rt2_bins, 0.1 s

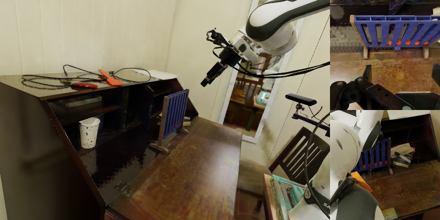R 461 -150 321, 49 -3 -87, -6 -100 0, 88. Camera 344 588 430, 33 -89 -33, -90 -39 16

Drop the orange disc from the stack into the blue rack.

1 128 128 128 128 128 128 0
